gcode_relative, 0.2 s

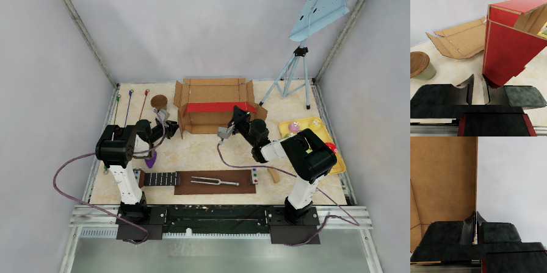R 428 -93 172, 82 58 -5, 5 1 100, 3. L 419 183 67, 72 -68 -16, -68 -73 7, 21. Camera -162 0 960, 50 4 -87, 1 -100 -4

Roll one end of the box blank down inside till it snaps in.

T1 G91 G1 X0.3 Y-0.5 Z0.0 A0.0 B0.0 C0.0 S0.0
T2 G91 G1 X-3.9 Y-15.6 Z0.5 A0.0 B0.0 C0.0 S30.8
